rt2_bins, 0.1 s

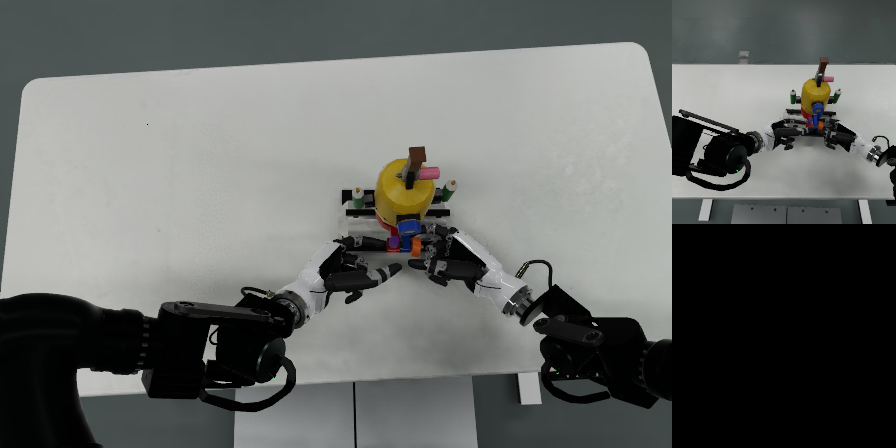R 390 -85 100, 21 90 39, 86 2 -50, 48, tips -42 118 190, -43 182 204, -49 122 152, -69 128 142, -89 134 133. L 372 -46 130, 37 -93 4, 71 25 -66, 58, tips 37 84 198, 40 174 210, 44 111 155, 66 115 148, 87 119 142. Camera 158 27 959, 30 0 -95, 0 -100 0

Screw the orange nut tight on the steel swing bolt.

0 128 127 128 128 126 126 114 128 128 128 128 128 128 128 128 128 128 128 128 128 128 128 128 128 128 128 128 128 99 128 128 128 128 128 128 128 128 128 128 128 128 128 128 128
